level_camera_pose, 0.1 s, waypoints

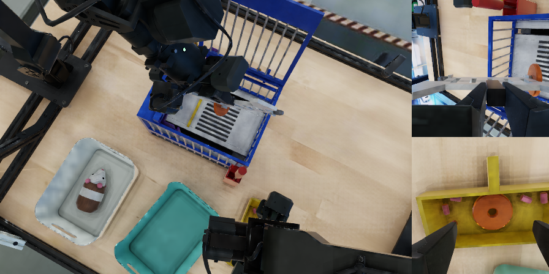R 103 677 -53, 0 100 0, -47 0 -88, 64. L 25 476 176, 58 77 -27, -69 64 33, 14. Camera 732, 0 97 22, 100 0 0
R526669237500600500453500412064 L506619294558577473431564533014

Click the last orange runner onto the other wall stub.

R525675237500600500452500412065 L506619294558577473431564533000
